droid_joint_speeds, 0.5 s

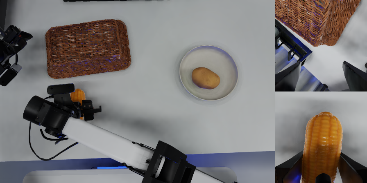R joints 66 143 129 -64 18 59, 269 158 36, 36 4 -93, 7 -100 -1, 43. L joints 9 98 74 -28 25 150, 449 299 139, 59 -32 -74, -32 75 -58, 62. Camera 130 -33 788, 24 0 -97, -2 -100 -1

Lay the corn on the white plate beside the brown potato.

[-0.11, -0.24, 0.00, -0.21, -0.07, -0.28, 0.99, 0.00, 0.00, 0.00, 0.00, 0.00, 0.00, 0.32]
